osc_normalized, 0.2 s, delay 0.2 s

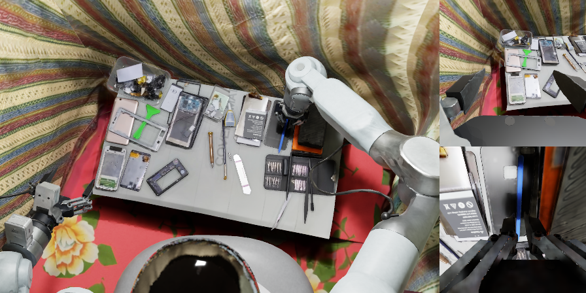R 496 -190 31, -12 4 -99, -22 -98 -1, 13. L 299 338 247, 78 -20 -59, -25 -97 1, 92. Camera 116 -24 1369, 23 2 -97, 3 -100 -1

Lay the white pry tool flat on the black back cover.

[-0.086, 0.084, 0.110, -0.003, -0.024, 0.102, 0.21, 0.000, 0.000, 0.000, 0.000, 0.000, 0.000, -1.00]
